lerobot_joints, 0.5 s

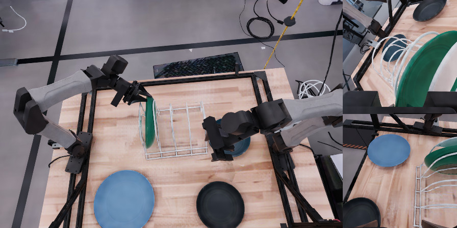R joints 1 74 79 -47 -1 0, -71 -134 258, -16 72 -67, 98 21 -1, 74. L joints 53 87 68 -36 52 92, 180 109 207, -35 -79 -50, -54 61 -59, 21. Camera -298 -56 1028, 43 7 -90, 0 -100 -8
{"right_j1.pos": 1.0, "right_j2.pos": 73.8, "right_j3.pos": 78.6, "right_j4.pos": -47.3, "right_j5.pos": -0.8, "right_j6.pos": 0.0, "right_grip.pos": 100, "left_j1.pos": 53.1, "left_j2.pos": 87.2, "left_j3.pos": 68.0, "left_j4.pos": -36.1, "left_j5.pos": 52.5, "left_j6.pos": 91.8, "left_grip.pos": 28}

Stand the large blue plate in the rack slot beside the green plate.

{"right_j1.pos": 1.0, "right_j2.pos": 73.8, "right_j3.pos": 78.6, "right_j4.pos": -47.3, "right_j5.pos": -0.8, "right_j6.pos": 0.0, "right_grip.pos": 100, "left_j1.pos": 53.2, "left_j2.pos": 87.3, "left_j3.pos": 69.2, "left_j4.pos": -36.8, "left_j5.pos": 52.5, "left_j6.pos": 91.9, "left_grip.pos": 27}
